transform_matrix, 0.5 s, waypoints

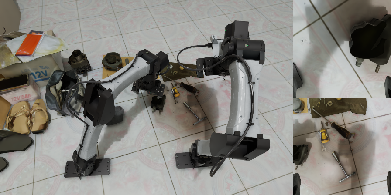R 270 -289 318, 50 -1 -87, 0 -100 1, 98. L 300 -45 131, 5 2 -100, -30 -95 -3, 98. Camera -165 -9 835, 53 -3 -84, -7 -100 -1
right matrix: 0.869 0.000 0.495 0.270 0.004 -1.000 -0.008 -0.289 0.495 0.009 -0.869 0.318; gripper: 0.098
left matrix: 0.954 -0.296 0.046 0.300 -0.297 -0.955 0.019 -0.045 0.039 -0.031 -0.999 0.131; gripper: 0.098

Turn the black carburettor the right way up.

left matrix: 0.946 -0.325 -0.011 0.305 -0.325 -0.946 0.012 -0.104 -0.014 -0.008 -1.000 0.108
